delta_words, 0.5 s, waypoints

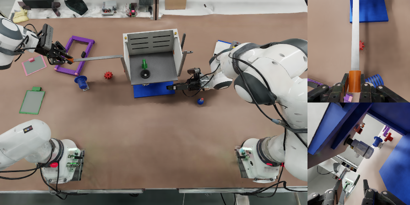R 86 831 398, -98 -6 -18, -15 84 52, 40. L -460 724 513, 50 86 5, 9 0 -100, 22. Camera 935, -1 94 35, 100 1 0

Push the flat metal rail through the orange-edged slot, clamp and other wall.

R open 1 L right 18 up 4 near 10 ccw 1 tipleft 2 close 22
